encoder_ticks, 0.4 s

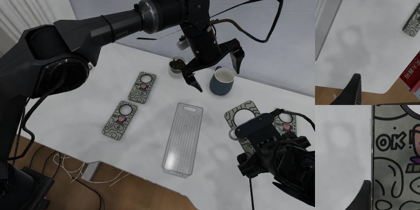R joints 32 82 -29 -59 26 38, 272 -224 239, 53 -8 -85, 58 -69 43, 79. L joints -34 131 -123 -20 65 -64, 405 -70 304, 8 -48 -88, 54 -72 44, 97. Camera 19 -41 713, 51 19 -84, 34 -94 0
2414,2975,1722,1381,2345,2483,79,1665,3534,651,1820,2788,1317,97

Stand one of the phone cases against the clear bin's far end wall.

2418,2963,1722,1371,2353,2488,68,1569,3500,727,1759,2736,1246,98
